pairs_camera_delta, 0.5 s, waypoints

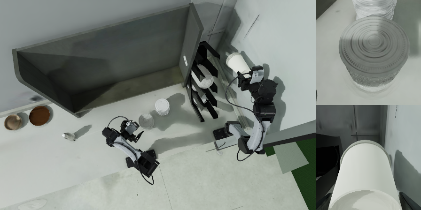R 442 -167 1114, -23 -80 56, 97 -24 6, 60. L -136 140 1383, 56 -40 73, 72 66 -19, 98. Camera 1509, -1 -28 -96

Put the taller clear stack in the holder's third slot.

R: position x=+0 y=+0 z=+0 grip=-5 | L: position x=+41 y=-12 z=+54 rotation rx=-0.5 ry=+1.7 rz=-0.6 grip=+1
